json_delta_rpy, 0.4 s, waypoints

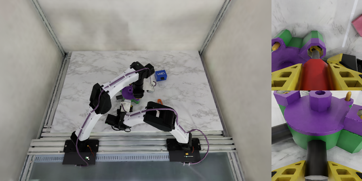R 251 37 25, 89 -14 -43, -15 -99 0, 26. L 294 -33 105, -4 1 -100, -100 -6 4, 30. Camera -171 -4 943, 51 -2 -86, -1 -100 1

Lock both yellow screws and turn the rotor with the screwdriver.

{"right": {"grip": 0.00}, "left": {"position": {"x": 3.0, "y": 1.6, "z": 26.0}, "rotation": {"roll": -3.0, "pitch": -2.6, "yaw": 0.6}, "grip": 0.00}}
